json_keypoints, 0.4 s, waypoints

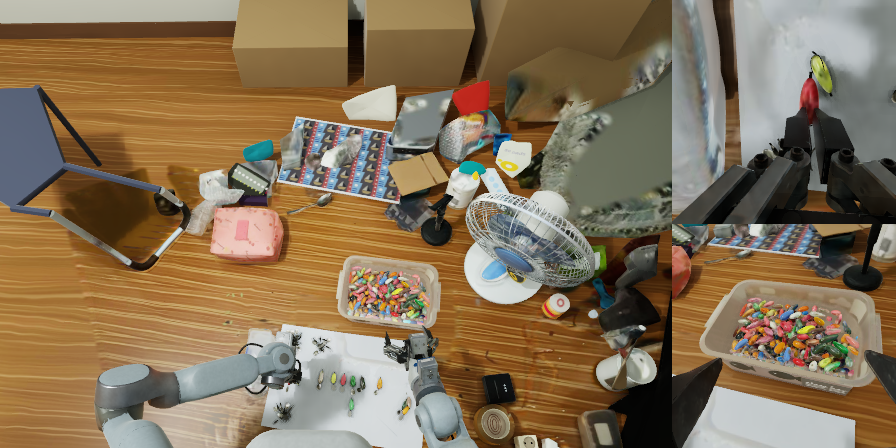R 427 -194 234, 81 16 -56, 17 -99 -3, 101. L 313 137 56, 0 0 -100, -8 -100 0, 5. Camera 68 -41 1560, 46 3 -89, 1 -100 -2
{"right": {"points": [329.2, -213.2, 301.4, 416.6, -134.6, 236.1, 436.9, -254.2, 232.1]}, "left": {"points": [313.1, 137.2, 175.7, 312.2, 124.5, 55.7, 314.2, 149.7, 55.6]}}

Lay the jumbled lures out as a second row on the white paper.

{"left": {"points": [265.0, 18.3, 174.3, 263.2, 5.7, 54.4, 266.4, 30.1, 54.3]}}
